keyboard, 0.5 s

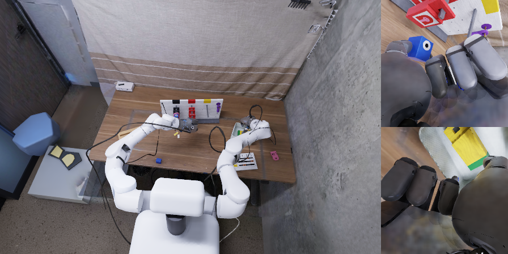R 415 1313 818, -1 100 -5, -17 -5 -98, 52, tips -27 -133 239, -24 -191 239, -4 -138 138, 19 -142 130, 32 -145 124. L 23 1225 783, -3 71 70, 100 1 4, 23, tips -47 151 227, -46 182 229, -18 138 131, 4 142 127, 23 144 123. Camera 1394, 1 84 54, 100 -2 0

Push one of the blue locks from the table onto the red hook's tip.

R> z3 L> d3 r7 w18 x23
